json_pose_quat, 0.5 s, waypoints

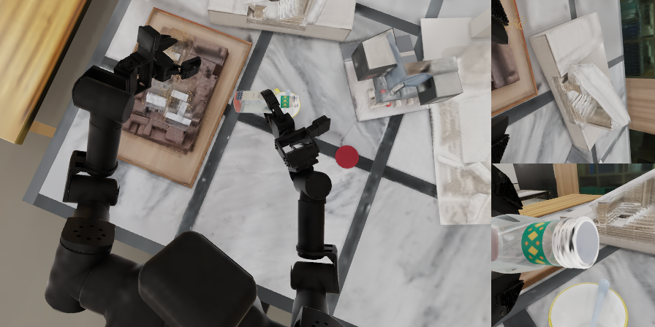R 556 53 182, 61 65 -46, -36 -30 -89, 57. L 596 320 263, 80 -26 -54, -29 -96 3, 82. Camera 239 -10 1115, 11 5 -99, 37 -93 0
{"right": {"position": [0.556, 0.053, 0.182], "rotation": [0.487, -0.785, 0.338, -0.177], "gripper": 0.057}, "left": {"position": [0.596, 0.320, 0.263], "rotation": [0.082, 0.870, -0.124, 0.470], "gripper": 0.082}}

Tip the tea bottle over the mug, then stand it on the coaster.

{"right": {"position": [0.514, -0.058, 0.213], "rotation": [0.278, -0.869, 0.235, -0.334], "gripper": 0.017}}
